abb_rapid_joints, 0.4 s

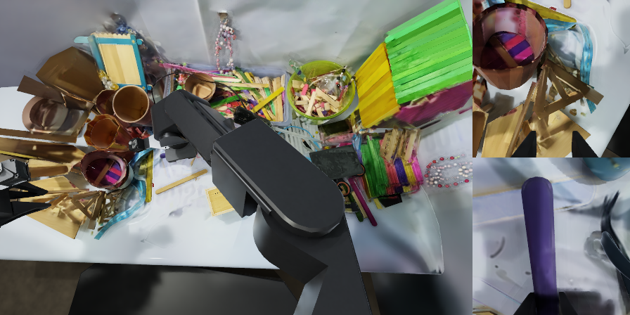R joints -67 -6 92 -39 -44 58 56, 482 69 12, 0 0 -100, 94 35 0, 14. L joints 81 -74 -98 128 77 -2 -58, 305 245 193, 19 -29 -94, -84 -54 0, 21. Camera 314 -85 603, 27 3 -96, 15 -99 1
T_ROB_R: MoveAbsJ [-66.7,-6.3,91.5,-39.0,-44.4,58.0,56.4], vmax, fine, tool0;
T_ROB_R: g_MoveTo 13.7;
T_ROB_L: MoveAbsJ [80.8,-74.3,-98.1,128.0,76.8,-2.1,-58.1], vmax, fine, tool0;
T_ROB_L: g_MoveTo 21.5;

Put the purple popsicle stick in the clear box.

T_ROB_R: MoveAbsJ [-66.3,-6.5,91.7,-39.2,-44.5,58.2,56.4], vmax, fine, tool0;
T_ROB_R: g_MoveTo 2.7;
T_ROB_L: g_MoveTo 22.0;
